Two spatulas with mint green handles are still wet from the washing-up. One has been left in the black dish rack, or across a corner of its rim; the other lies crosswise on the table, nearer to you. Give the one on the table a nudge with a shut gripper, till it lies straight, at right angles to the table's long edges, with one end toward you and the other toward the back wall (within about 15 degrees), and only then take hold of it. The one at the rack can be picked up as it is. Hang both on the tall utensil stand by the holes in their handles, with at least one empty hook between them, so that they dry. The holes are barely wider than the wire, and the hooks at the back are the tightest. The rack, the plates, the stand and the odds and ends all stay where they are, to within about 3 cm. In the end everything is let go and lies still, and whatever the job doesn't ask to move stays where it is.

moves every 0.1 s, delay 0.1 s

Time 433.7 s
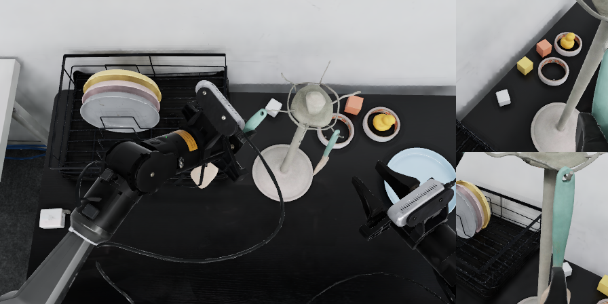C572 R557671296447528580583499555042 L509667313564561546558500419017

L501497501
L500498501
L500498501
hold
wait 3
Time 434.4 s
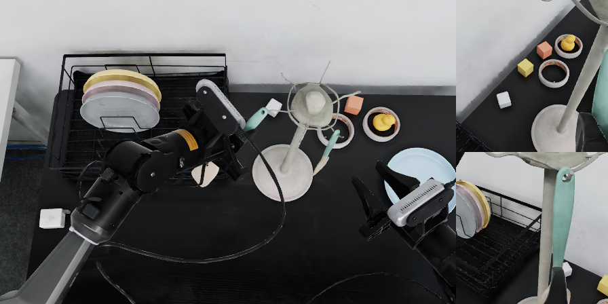C572 R557671296447528580583499555042 L509666313564561546558500419017

hold
L500500500
L501501500
L501501501
L502501501
L502502501
L502502501
L503502501
L504503501
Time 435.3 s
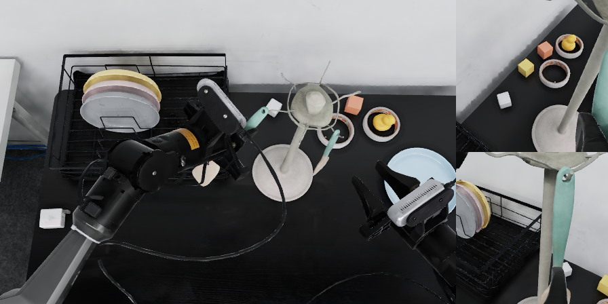C572 R557671296447528580583499555042 L510667314564561546559500419017

L504503501
L504504501
L503503501
L503503501
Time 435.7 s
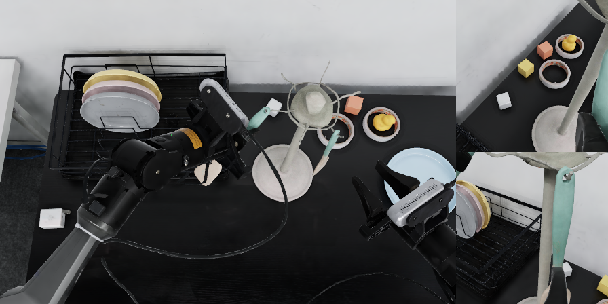C572 R557671296447528580583499555042 L511668314564561547559500419017

L502502500
L502501500
hold
hold
